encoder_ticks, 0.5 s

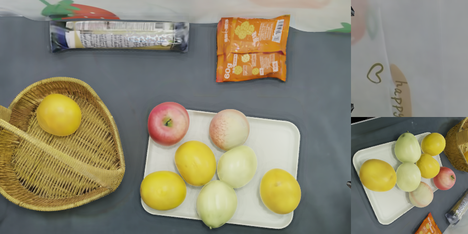R joints 87 -57 -24 -137 -13 11 20, 128 -265 136, 31 53 -79, 86 -50 0, 107. L joints 17 10 23 -128 6 38 -35, 455 330 275, 92 -27 -30, -29 -96 -2, 107. Camera 176 2 912, 16 0 -99, -1 -100 0
3036,1402,1770,491,1896,2168,2277,107,2243,2164,2305,589,2112,2483,1651,107

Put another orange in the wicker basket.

2837,1329,1990,550,1881,2209,2199,106,2243,2164,2305,589,2112,2483,1651,107
